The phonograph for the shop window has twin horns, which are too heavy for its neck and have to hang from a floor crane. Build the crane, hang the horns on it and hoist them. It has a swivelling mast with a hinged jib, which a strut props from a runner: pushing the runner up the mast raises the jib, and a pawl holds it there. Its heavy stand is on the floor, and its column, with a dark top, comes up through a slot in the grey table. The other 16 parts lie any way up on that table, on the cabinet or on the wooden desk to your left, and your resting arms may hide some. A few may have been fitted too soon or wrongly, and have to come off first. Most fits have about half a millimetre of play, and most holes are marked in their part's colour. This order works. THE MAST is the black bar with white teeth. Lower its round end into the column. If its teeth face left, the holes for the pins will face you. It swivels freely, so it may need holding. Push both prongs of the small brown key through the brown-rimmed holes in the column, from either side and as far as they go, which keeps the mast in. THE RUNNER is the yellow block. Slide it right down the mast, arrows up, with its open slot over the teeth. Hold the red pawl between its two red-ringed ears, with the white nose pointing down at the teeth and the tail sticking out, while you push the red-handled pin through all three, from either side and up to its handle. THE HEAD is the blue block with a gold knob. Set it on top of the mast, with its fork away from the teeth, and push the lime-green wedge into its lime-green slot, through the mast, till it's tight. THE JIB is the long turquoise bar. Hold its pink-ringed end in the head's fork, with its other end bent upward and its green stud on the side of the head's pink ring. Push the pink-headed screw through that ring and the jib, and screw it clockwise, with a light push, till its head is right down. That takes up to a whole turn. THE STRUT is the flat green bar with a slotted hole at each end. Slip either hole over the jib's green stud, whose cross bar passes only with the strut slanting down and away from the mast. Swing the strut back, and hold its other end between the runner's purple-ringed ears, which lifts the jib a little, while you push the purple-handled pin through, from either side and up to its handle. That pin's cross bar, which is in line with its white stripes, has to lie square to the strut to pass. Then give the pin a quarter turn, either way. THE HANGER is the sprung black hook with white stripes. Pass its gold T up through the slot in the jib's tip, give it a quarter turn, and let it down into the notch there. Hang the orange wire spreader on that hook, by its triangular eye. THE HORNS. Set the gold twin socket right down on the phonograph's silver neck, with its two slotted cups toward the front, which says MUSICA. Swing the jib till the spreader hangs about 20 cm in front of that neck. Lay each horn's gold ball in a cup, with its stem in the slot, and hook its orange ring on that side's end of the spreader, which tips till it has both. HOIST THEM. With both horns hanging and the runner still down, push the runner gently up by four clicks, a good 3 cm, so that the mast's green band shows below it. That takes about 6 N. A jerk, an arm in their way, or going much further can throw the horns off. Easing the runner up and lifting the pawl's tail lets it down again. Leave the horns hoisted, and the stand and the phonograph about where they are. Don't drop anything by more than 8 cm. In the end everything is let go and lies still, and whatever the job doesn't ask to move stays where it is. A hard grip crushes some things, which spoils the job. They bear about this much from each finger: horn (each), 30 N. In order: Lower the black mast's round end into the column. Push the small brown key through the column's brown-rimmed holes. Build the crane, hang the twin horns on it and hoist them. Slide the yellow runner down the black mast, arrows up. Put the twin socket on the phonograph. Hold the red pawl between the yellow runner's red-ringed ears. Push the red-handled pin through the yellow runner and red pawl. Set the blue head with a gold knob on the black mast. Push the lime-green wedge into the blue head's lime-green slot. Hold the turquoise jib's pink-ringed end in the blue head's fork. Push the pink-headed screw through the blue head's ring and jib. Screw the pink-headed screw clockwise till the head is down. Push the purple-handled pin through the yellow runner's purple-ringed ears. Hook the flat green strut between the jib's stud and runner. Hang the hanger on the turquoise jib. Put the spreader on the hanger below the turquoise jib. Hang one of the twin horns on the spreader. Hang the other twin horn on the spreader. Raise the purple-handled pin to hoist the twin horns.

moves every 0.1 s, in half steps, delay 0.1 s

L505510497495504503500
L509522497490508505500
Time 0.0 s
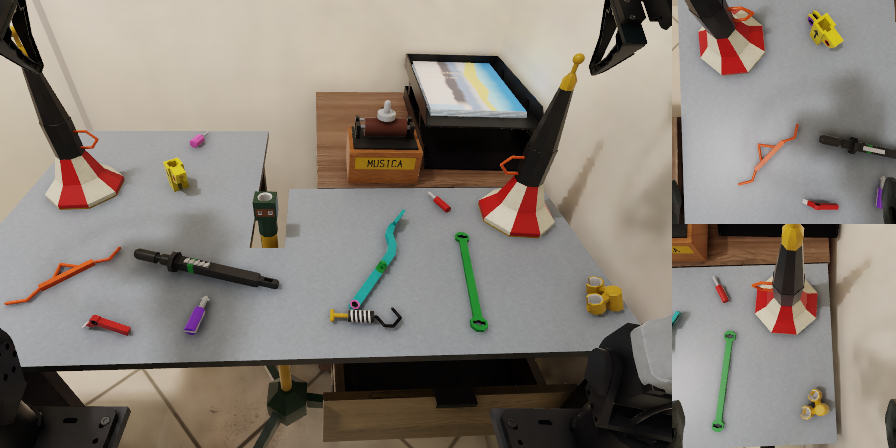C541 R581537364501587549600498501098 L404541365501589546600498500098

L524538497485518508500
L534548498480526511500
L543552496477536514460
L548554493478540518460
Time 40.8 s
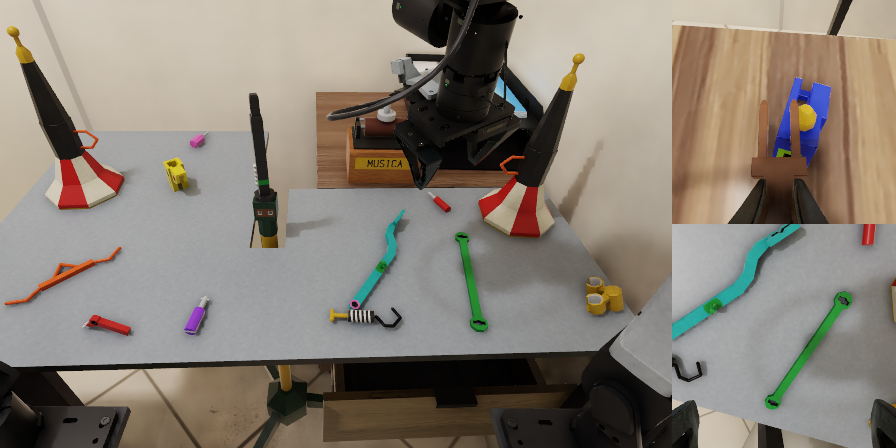C541 R537572361508598515586485549084 L320596338500573568600494507013

R580514470487472481500 L560402516504502514490
R559506476492478485500 L537410515506502516490
R554510479488476484500 L540416512506500516490
R558520480484476483500 L553426510504500514490
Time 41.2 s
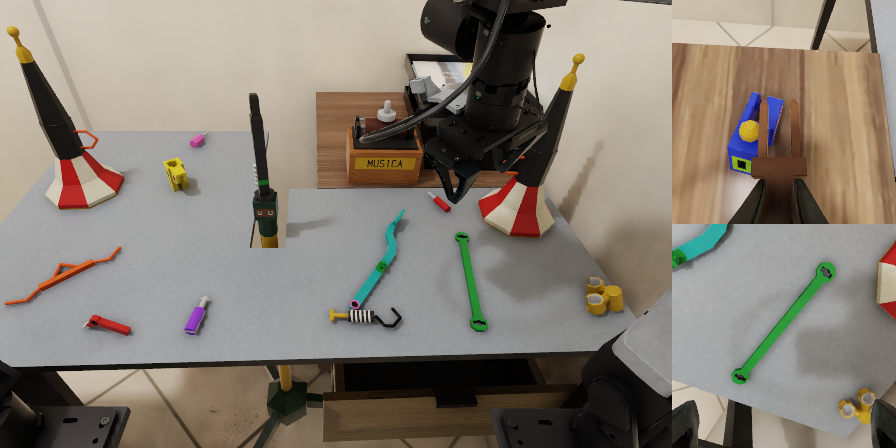C541 R546574358514598510579483558084 L329588339500575566600495506013

R571528477481474480500 L571422508505502512490
R553520482486480485500 L547426510508502515490
R554518481486478485500 L548432506508500515490
R560522480484476485500 L560440503507500512490
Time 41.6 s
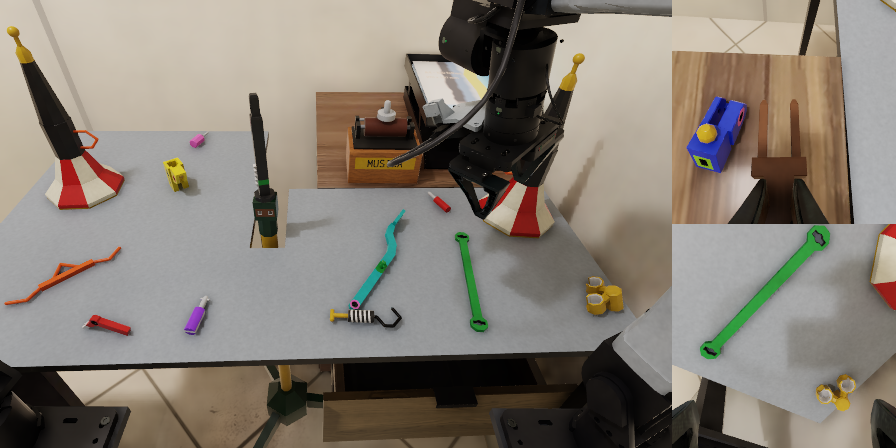C541 R554578357521598503572482567084 L339583339501577563600495505013

R573528478479474481500 L576438504505502512490
R553518482485478487500 L550440507506502514490
R554520487485478487500 L553450505506502514490
R558528488482478484500 L564460502505502512490
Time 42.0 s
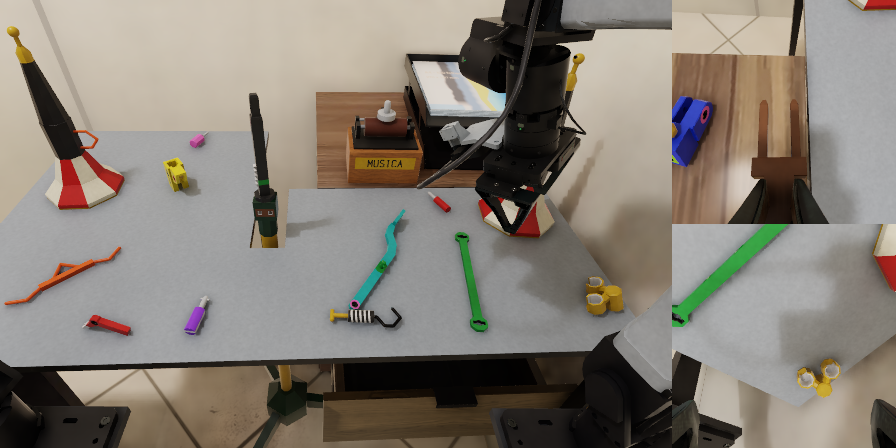C541 R562581355527596497566484574084 L348579339500579561600497504013

R570536488477476481500 L581460501503502511490
R550528492481480486500 L555458504507500512490
R553532489479480485500 L553468503505500510490
R558536488477478487500 L566482503502500507490
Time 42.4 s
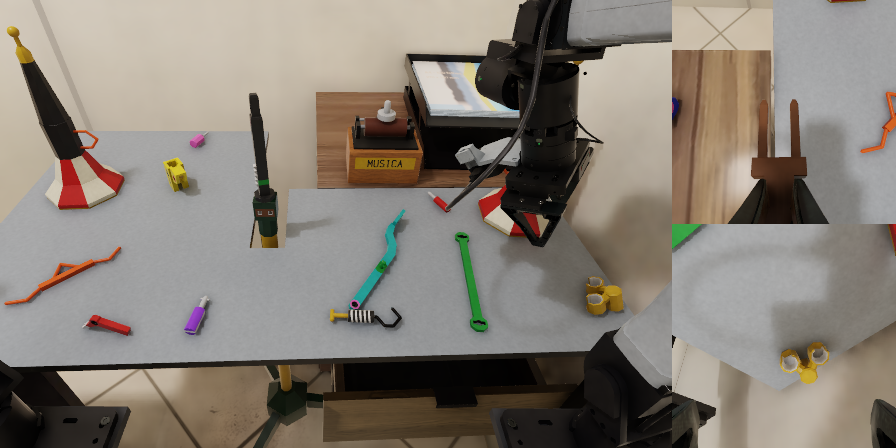C541 R572586353535593491558487581084 L362578338501582558600497502013

R570544483472478483500 L582486504498502506490
R552534486477482487500 L555480504502500509490
R554534481476480491500 L551488505502500509490
R559538476475480493500 L559502505498500506490
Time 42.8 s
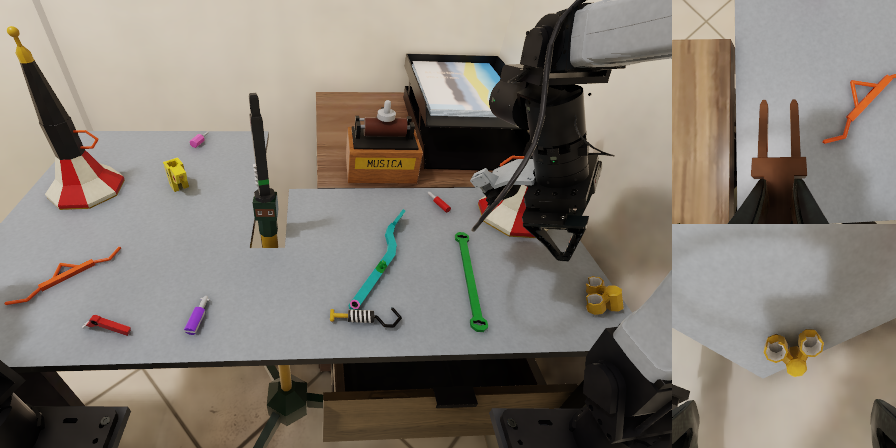C541 R579590352540590485552491585084 L372579337502585553600497501013

R570546469469480493500 L573508507494502507490
R552542472475484494500 L571514508491498508490
R533534479484488497500 L566524509488496505490
R520530483490490499500 L559532511486494504490
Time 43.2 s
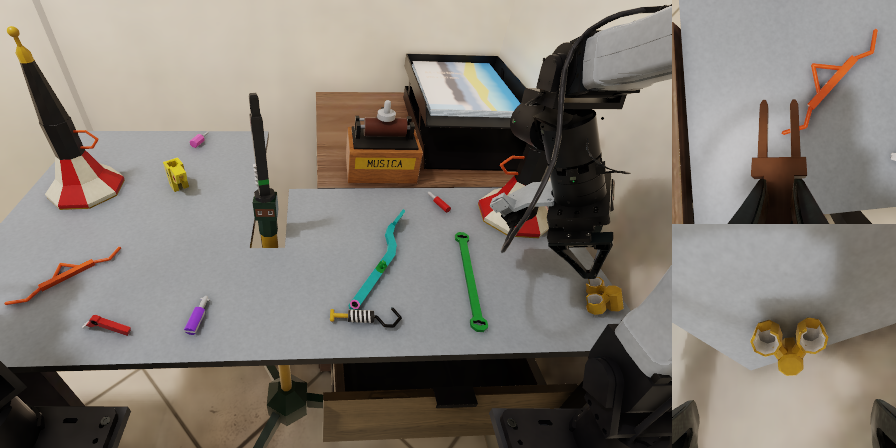C541 R588597349543588479546499589084 L387586338505591542600497494013

R515524484492494500500 L535518510492490506490
R511520491494494500500 L534514520495488511490
R509520497498494499500 L538516534497488516490
R508524500500494500500 L550522542495488517490
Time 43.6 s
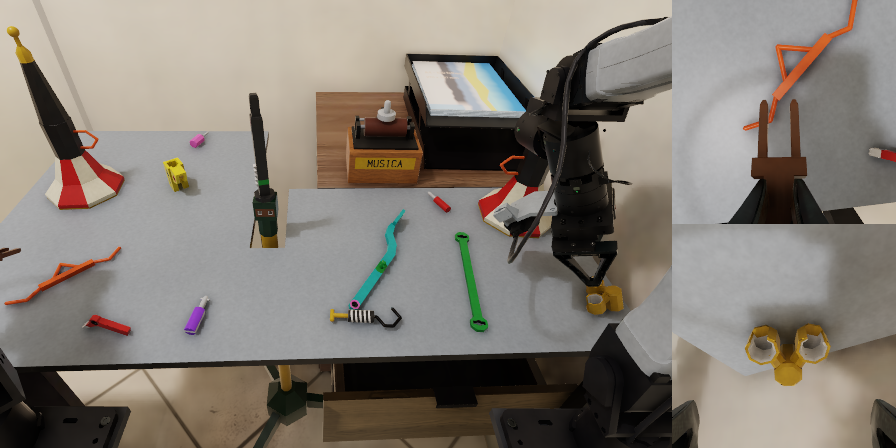C541 R588599350543588480544498590084 L395591341502594533600501491013

R508520494 L529510528498482512490
R507512490494498498500 L526504533505478512490
R507508490494498498500 L534504548510480515490
R507508490494498498500 L549506559514484517490
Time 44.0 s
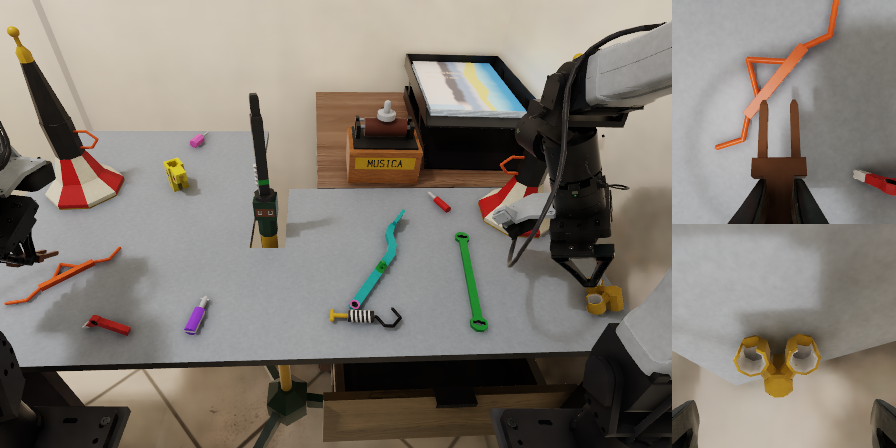C541 R589601351543588482543498590084 L403595346494595529599509491013

R505508489494498498500 L530500540512482510490
R505508489 L531496536517480507490
R505508491 L545492545523484507490
R504504495 L564494552525488507490
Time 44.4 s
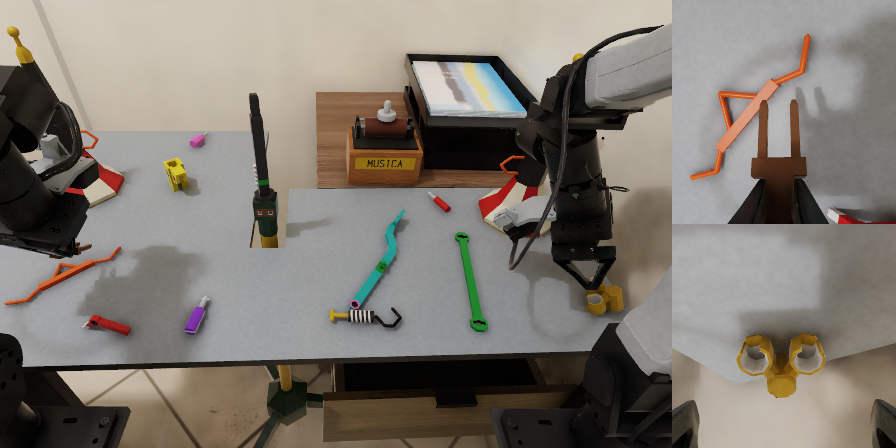C541 R589601349544588480543499590084 L413598353486594532598518492013

L539492537520484504490
L540490533525484501490
L554484537530486498490
L572488538532490499490
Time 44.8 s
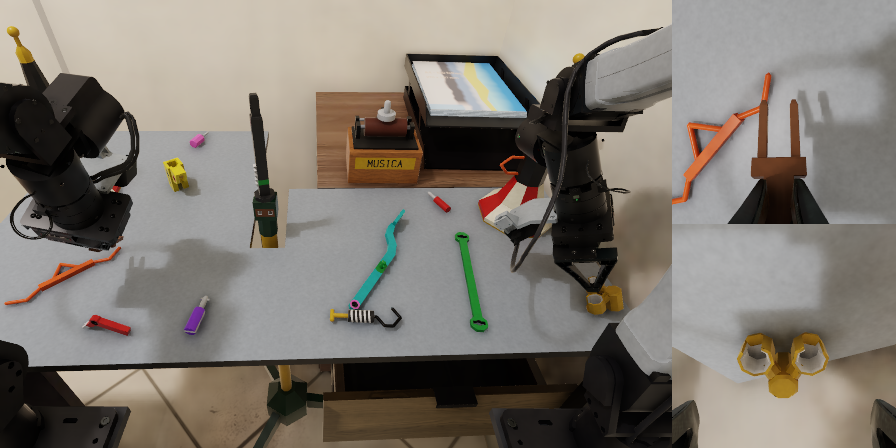C541 R590601349544588480542499591084 L421599357482591538597522495013

L546488526524488497490
L549484525527488493490
L561480527532490491490
L580482526533492489490
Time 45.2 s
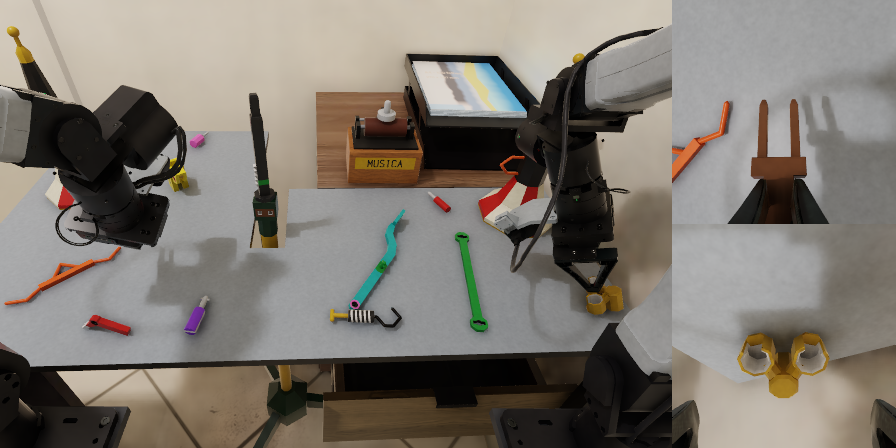C541 R590601349544588480542500591084 L433600360481585548597523497013

L553484518526490491490
L554482514527490487490
L567476514532492483490
L583480508533496481490
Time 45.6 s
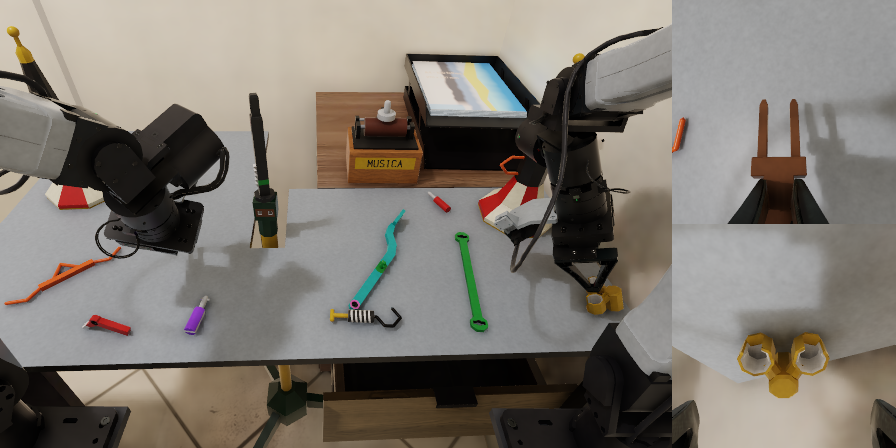C541 R590601349544588480542500591084 L445600360483580558598521498013

L557482506524492484490
L553482503524492482490
L566478501528494477490
L584476498531498474490
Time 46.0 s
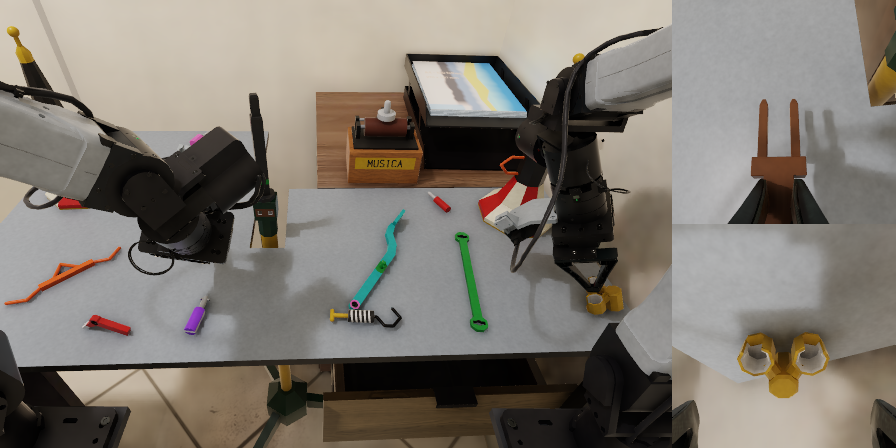C541 R590601349544588480542500591084 L454601359487575564598518499013

L559478499523494480490
L556482500521494477490
L563480504522494475490
L570480502521498473490
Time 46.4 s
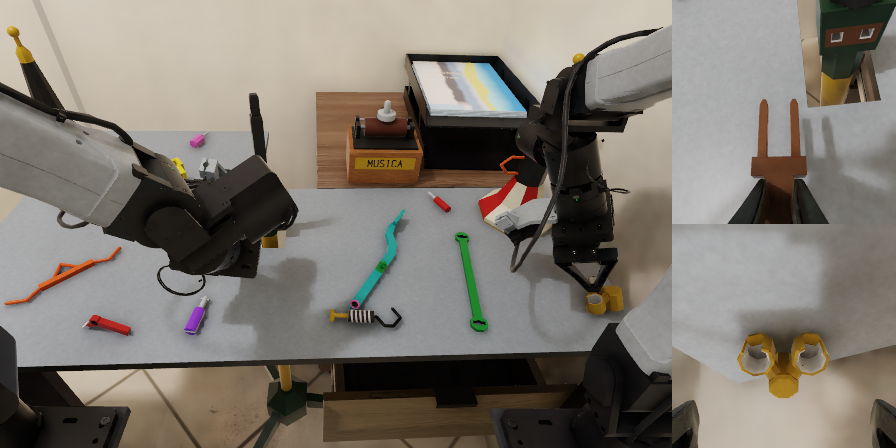C541 R590601349544588480542500591084 L463602357492570571599512499013

L561478504518496476490
L556470508518496476490
L539470522513496479490
L524470532508496481490
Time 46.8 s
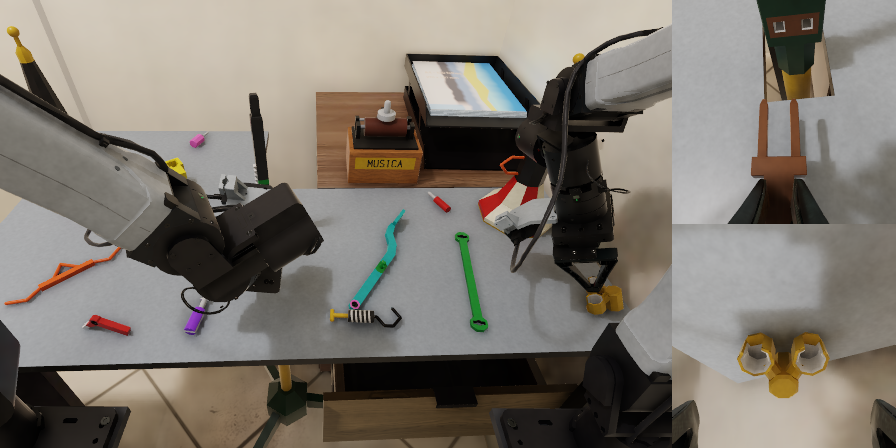C541 R590601349544588480542500591084 L470604355496566575600508499013

L514472536505498485490
L513474535504498487490
L514476529503500488490
L515478527503502490490
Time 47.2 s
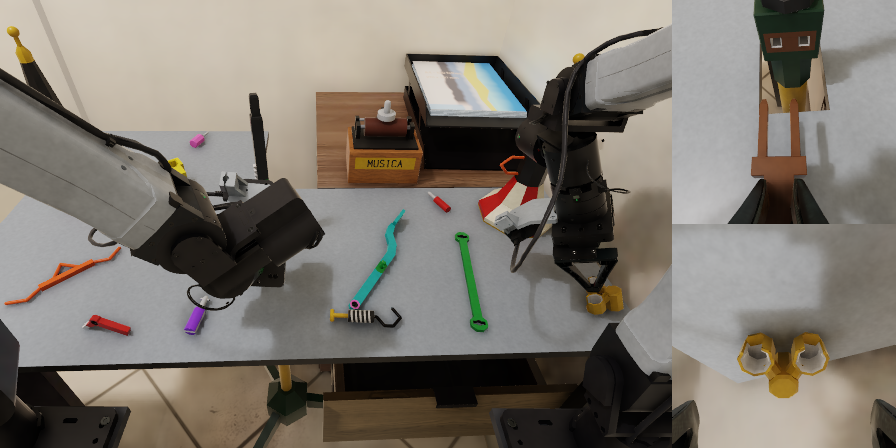C541 R590601349544588480542500591084 L470604358495565575600506501013

L516476532503502490490
L515476534503502490490
L517476528503502490490
L520472523503502488490
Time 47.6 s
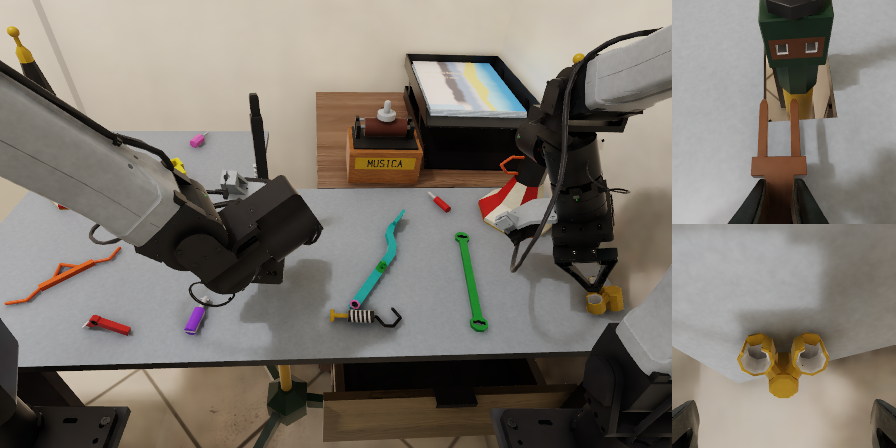C541 R590601349544588480542500591084 L469605360494565575600508501013

L521472521504502487490
L521470521504502487490
L519470520504502487490
L520472518504502487490
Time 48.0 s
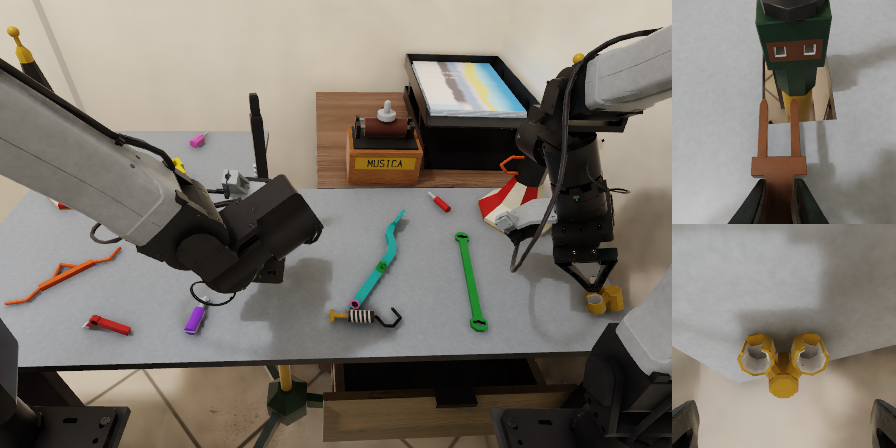C541 R590601349544588480542500591084 L469604360495565576600507501013

L516474515503502488490
L512480510502502492490
L507482504502502494490
L505488504
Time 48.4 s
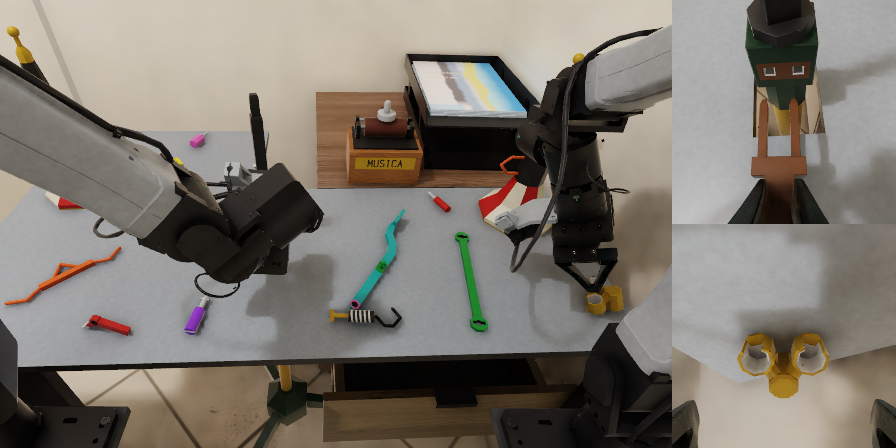C541 R590601349544588480542500591084 L471602362498565576600504500013

L502492501
L500498500
hold
hold
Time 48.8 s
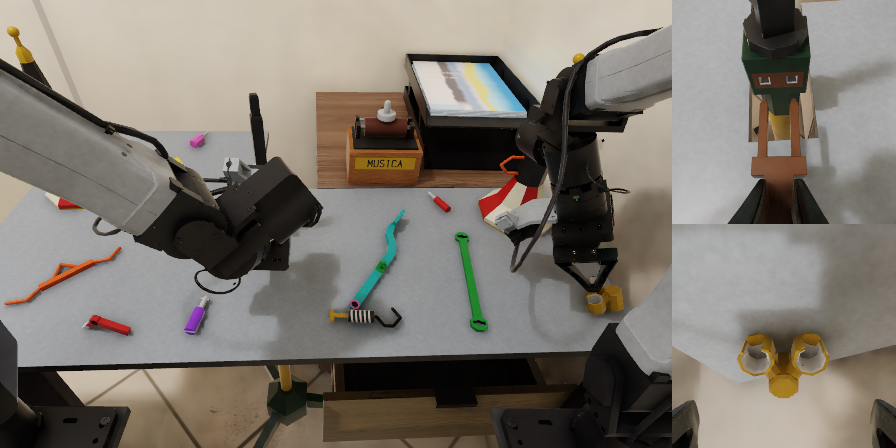C541 R590601349544588480542500591084 L471601362499564577600502500013

hold
L499500502
L501500504
L501500511501498498490
L502500515501498496490
L500502513
L498506506
L499506502
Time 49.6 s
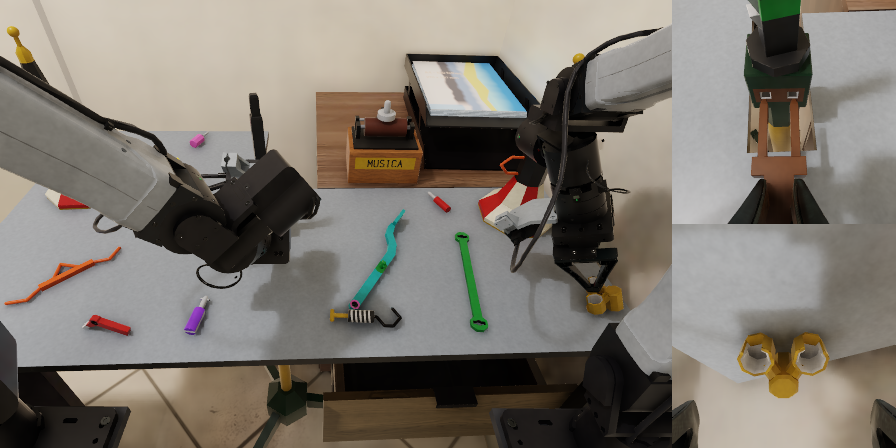C541 R590601349544588480542500591084 L472600364499564577600500501013

L500506500
L500506500
L500506500
L500506500
L500506500
L500506500
L500506500
L500506500
L500504500
hold
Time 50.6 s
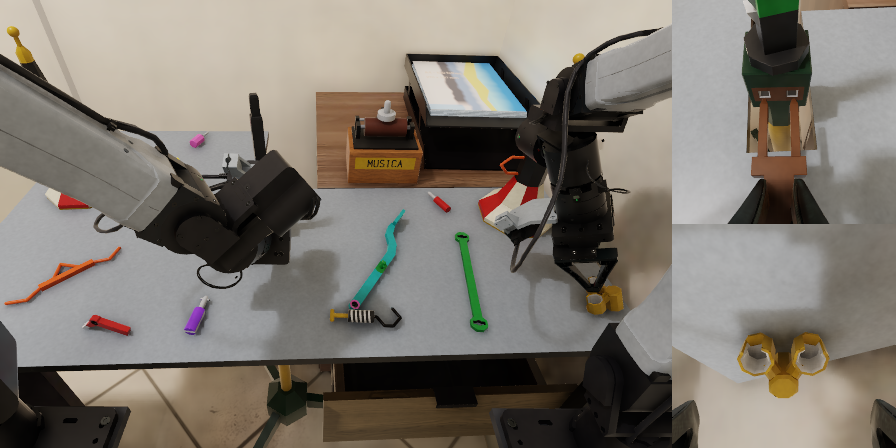C541 R590601349544588480542500591084 L472601364499564577600501500013

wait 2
L498500506
L499500510
L500500515
L500500515
L501500511
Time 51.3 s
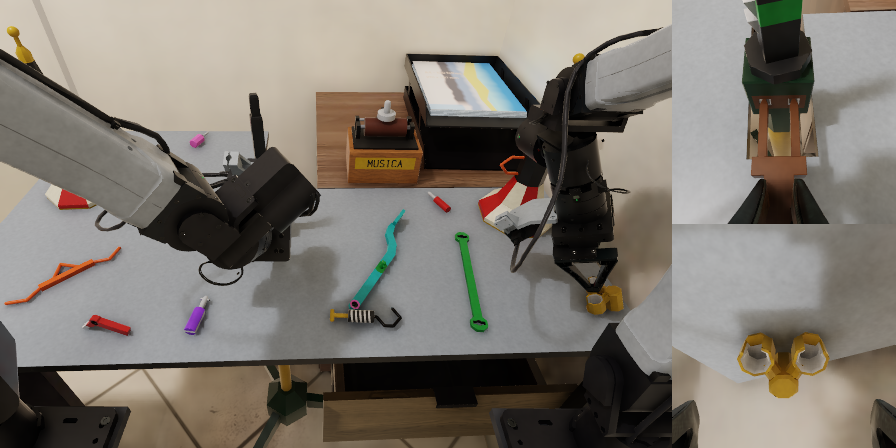C541 R590601349544588480542500591084 L471602366499564576600500501013

L500498506
L501498502
hold
hold
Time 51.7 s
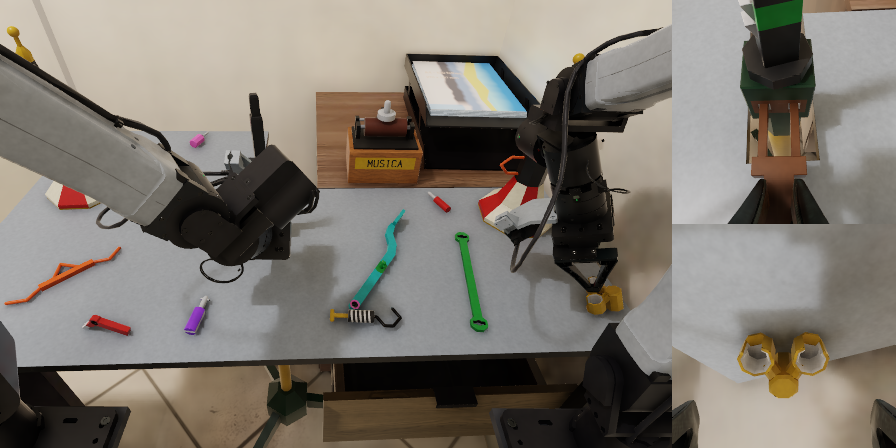C541 R590601349544588480542500591084 L472602367499565576600501500013

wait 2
L500496508
L499496516
L499494525
L500494527502498501490
L500494521
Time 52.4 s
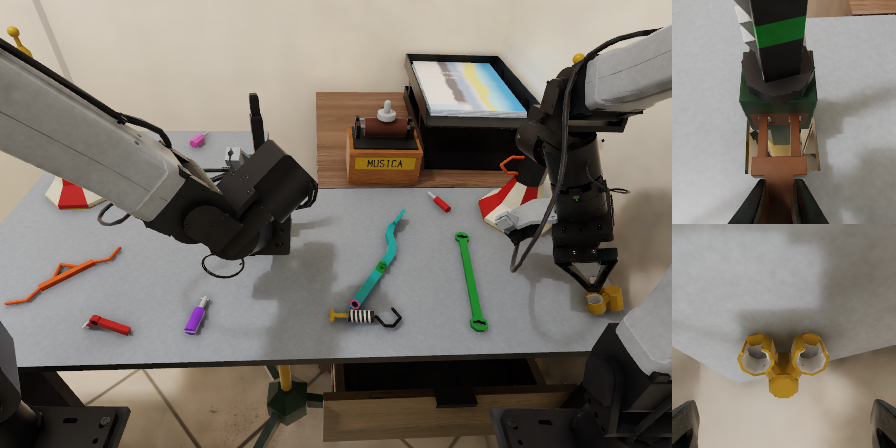C541 R590601349544588480542500591084 L471602370499565576600500501013

L499494518
L499492518
L498492520
L499492516
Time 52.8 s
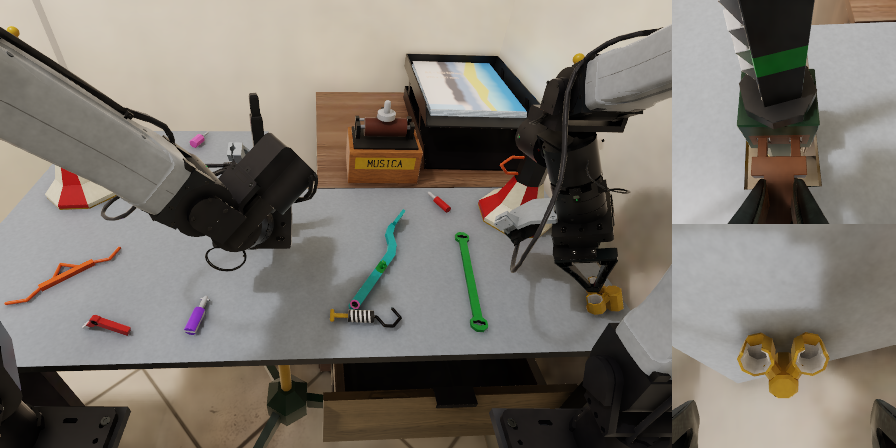C541 R590601349544588480542500591084 L471602372499565576600501501013

L499492518
L498492520
L499492518
L498492514
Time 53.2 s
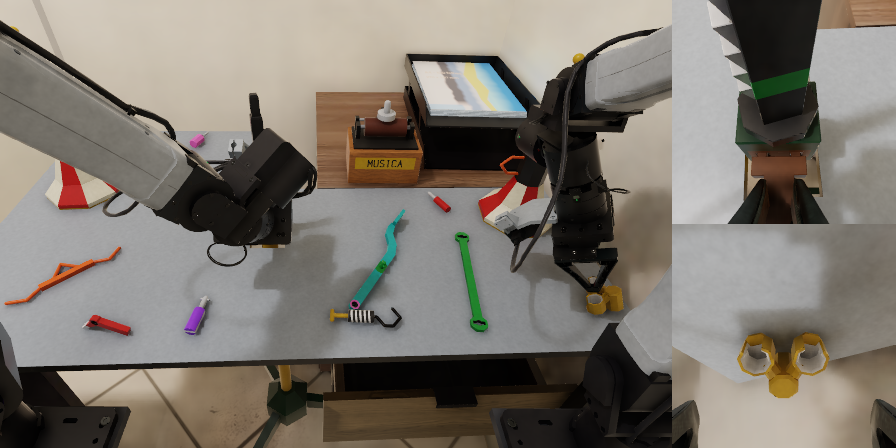C541 R590601349544588480542500591084 L471602374499565576600501500013

L498492512
L499492510
L499492510
L498492512
L499492510
L499492510
L499492510
L499492510
L499492510
L499492510
L500492508
L499492510
L499492510
L499492510
L498496506
L499500502500500500490
L499500502500500500522
L499500502500500500522
L500500500500500500517
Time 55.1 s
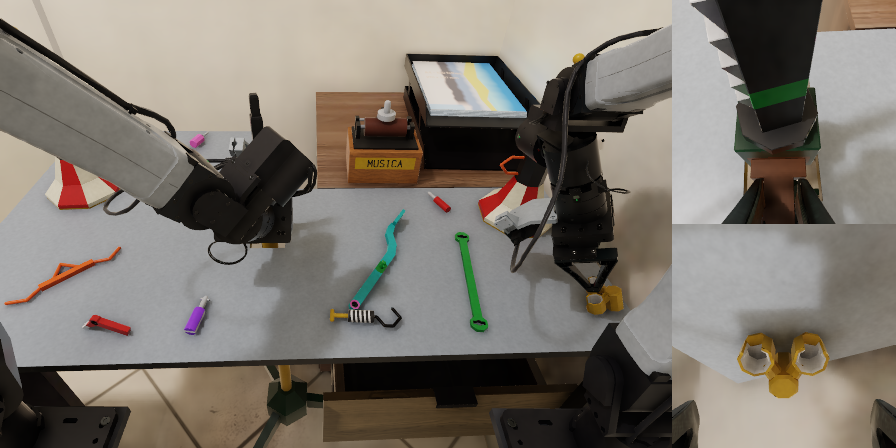C541 R590601349544588480542500591084 L472601375500564577600500501034

L498508491
L498508491
L498508491
L503498484500502500500
L507488477501502498500
L503478468
L503464461
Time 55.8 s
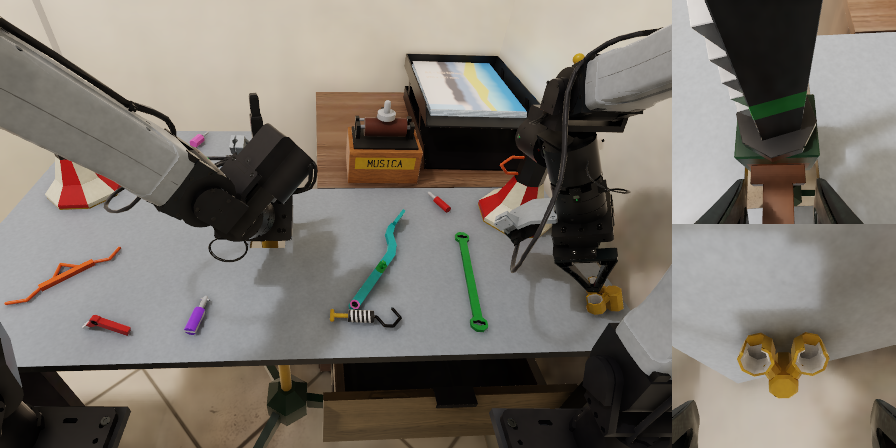C541 R590601349544588480542500591084 L472601373499566575600502499034

L497444447504496495500
L493436433504494495500
L499446456507492492500
L505456485510492486500
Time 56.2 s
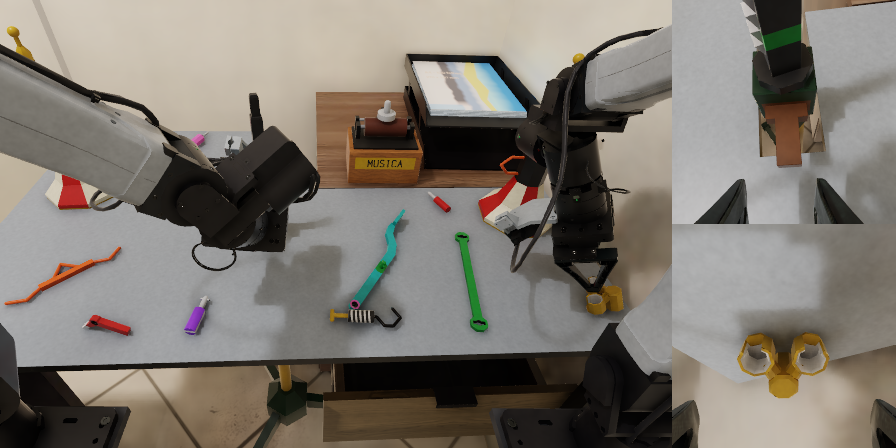C541 R590601349544588480542500591084 L471595363498567574600505498034

L504472501508492488500
L502478499507494492500
L504478499506496493500
L504478499506496493500
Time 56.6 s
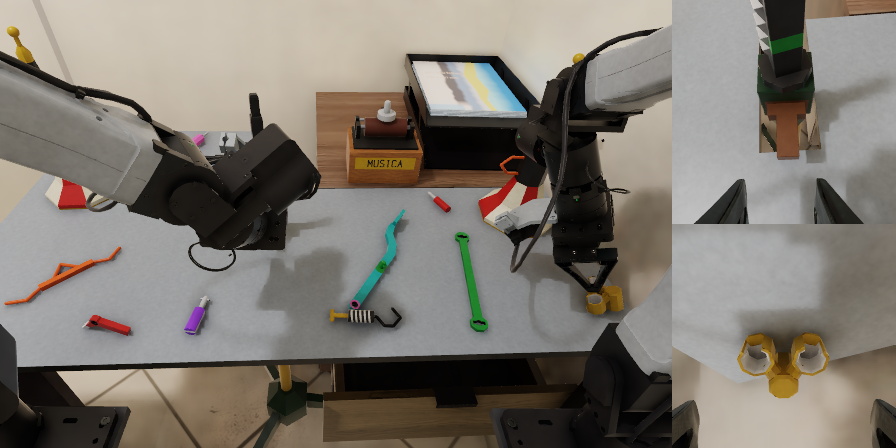C541 R590601349544588480542500591084 L470594363497566575600504500034

L504480501504498493500
L502486501504498495500
L502494501
hold
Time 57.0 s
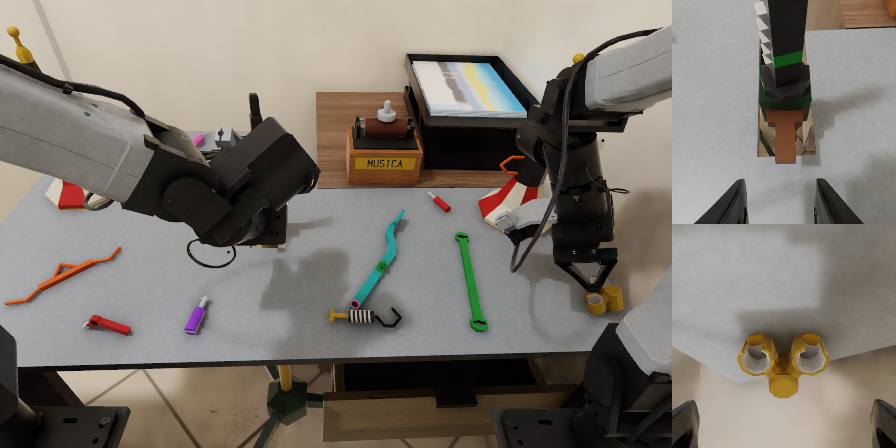C541 R590601349544588480542500591084 L471592363498565576600501502034

hold
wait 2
R502506499
R505512497
R513528491
